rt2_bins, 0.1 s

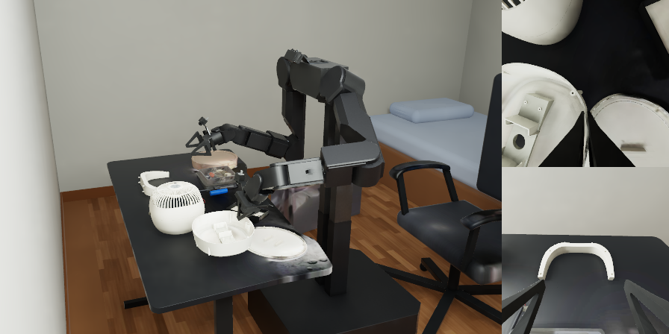R 438 -240 141, 94 -3 -34, -2 -100 3, 99. L 418 317 81, 34 -41 -85, -92 -33 -21, 3. Camera 908 1746 802, -32 -88 -34, -94 35 0

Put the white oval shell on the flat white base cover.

0 128 128 128 128 128 128 3 118 125 128 127 128 141 255
